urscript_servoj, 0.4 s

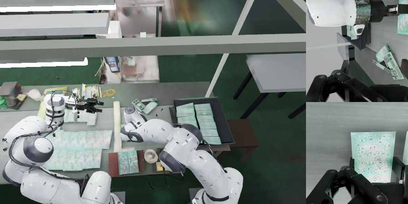R joints 55 41 -12 -101 12 141 31, 476 152 15, 0 1 -100, -6 100 1, 66. L joints 74 42 -55 -104 -32 100 31, 562 347 256, 0 -94 -34, 1 34 -94, 88. Camera -88 40 1250, 57 -3 -82, -4 -100 0
servoj([0.9538, 0.7189, -0.2087, -1.7635, 0.2128, 2.4649, 0.5387]) # right
rq_move(65) # right
servoj([1.2870, 0.7277, -0.9651, -1.8201, -0.5656, 1.7417, 0.5330]) # left
rq_move(0) # left

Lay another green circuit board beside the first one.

servoj([0.7766, 0.6780, -0.0647, -1.8347, 0.3847, 2.6038, 0.3185]) # right
rq_move(66) # right
